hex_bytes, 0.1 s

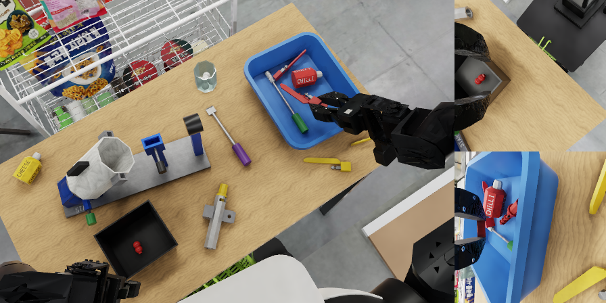R 225 994 489, -52 67 53, -73 -2 -69, 24. L -226 960 52, 3 99 14, -98 0 21, 44. Camera 1077, 0 94 34, 100 0 0

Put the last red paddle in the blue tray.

8377FB833800800800FFF800800800800800800821
